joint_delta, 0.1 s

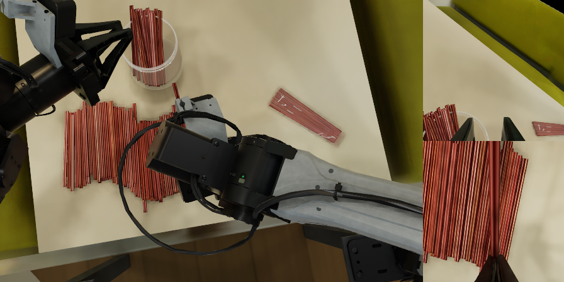R joints 60 98 64 -38 3 52, 190 7 66, 21 25 -95, 16 -96 -22, 3. L joints -19 84 44 22 36 -11, 362 81 199, 53 -81 -27, -72 -59 37, 21. Camera 121 -3 729, 15 -2 -99, -16 -99 0

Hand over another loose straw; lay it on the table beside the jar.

R438399382778480315497 L442428562286403352501
